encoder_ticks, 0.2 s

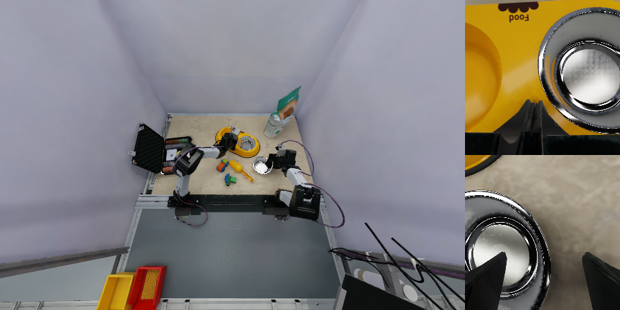R joints -9 63 22 -7 -25 -6, 261 -280 45, 67 31 -67, 20 -95 -25, 70. L joints -40 117 66 25 -6 -3, 427 -32 63, 75 -50 -43, -55 -84 1, 0. Camera -175 -3 959, 48 0 -88, 0 -100 0
1946,2764,2300,1970,1761,1985,70,1592,3374,2798,2335,1981,2009,0

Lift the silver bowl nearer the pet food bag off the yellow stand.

1987,2751,2471,1790,1789,2001,70,1593,3389,2794,2291,1985,2014,0
